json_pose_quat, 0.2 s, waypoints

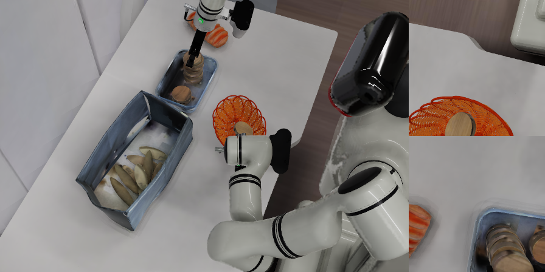R 493 -251 102, 24 4 -97, -16 99 0, 50. L 272 -49 39, 13 -45 -88, -25 85 -47, 6. Camera 98 595 1227, 20 -47 -86, -92 -39 0
{"right": {"position": [0.493, -0.251, 0.102], "rotation": [0.121, -0.081, 0.989, 0.010], "gripper": 0.050}, "left": {"position": [0.272, -0.049, 0.039], "rotation": [0.034, -0.138, 0.960, -0.241], "gripper": 0.006}}

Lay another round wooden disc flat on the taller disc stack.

{"right": {"position": [0.492, -0.252, 0.099], "rotation": [0.120, -0.081, 0.989, 0.009], "gripper": 0.061}, "left": {"rotation": [0.035, -0.138, 0.960, -0.242], "gripper": 0.000}}
